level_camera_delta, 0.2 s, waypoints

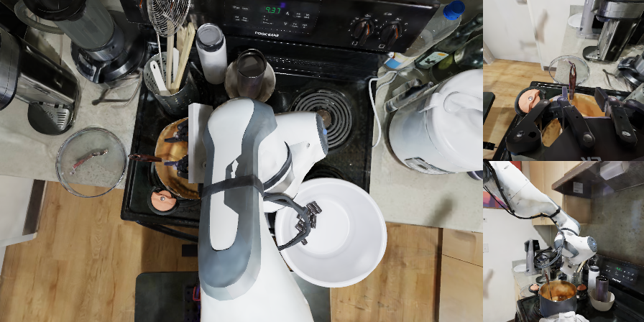R -155 622 87, -84 55 -2, -2 0 100, 45. Camera 861, 1 99 11, 100 -1 0

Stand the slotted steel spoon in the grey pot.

R504489497499499500500
